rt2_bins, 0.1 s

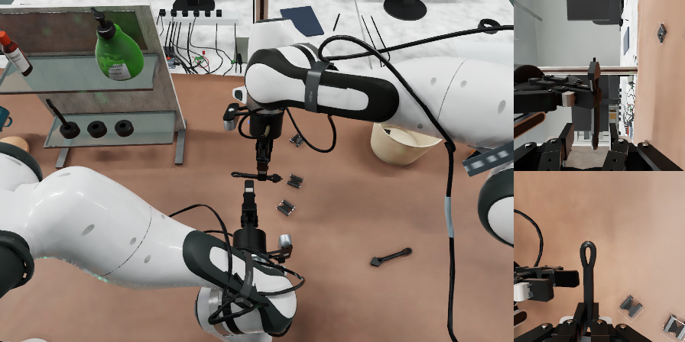R 433 -8 194, -43 4 -90, 90 -7 -43, 11. L 394 24 191, 100 3 1, 1 0 -100, 43. Camera 14 2 887, 53 0 -85, 2 -100 1

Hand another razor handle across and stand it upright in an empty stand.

0 128 128 127 128 128 127 255 132 128 128 128 128 128 134
